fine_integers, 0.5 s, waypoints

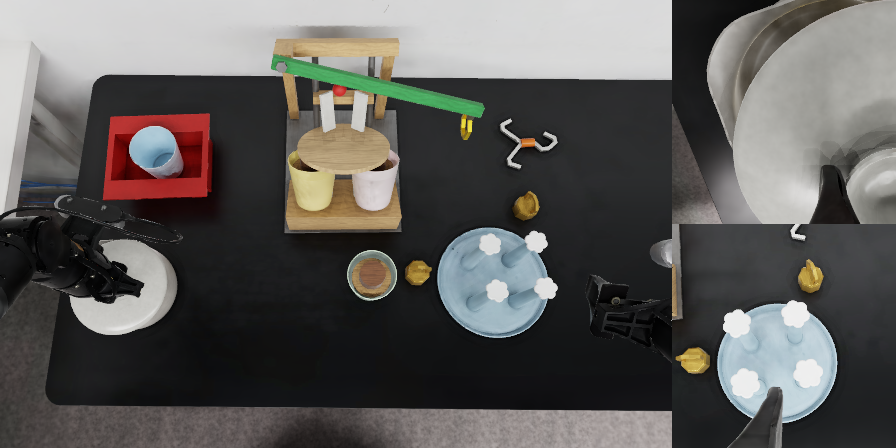R 227 -323 327, 54 -7 -84, -13 -99 0, 86. L 281 307 142, -1 1 -100, -27 -96 -1, 38. Camera 149 -6 859, 28 -1 -96, -2 -100 0
22748,-32253,32687,29734,-1870,8804,8563,28066,30750,14160,-31023,4329,182,3827

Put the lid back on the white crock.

22764,-32274,32715,29717,-1859,8819,8550,29282,31449,12736,-31014,4349,-253,2578
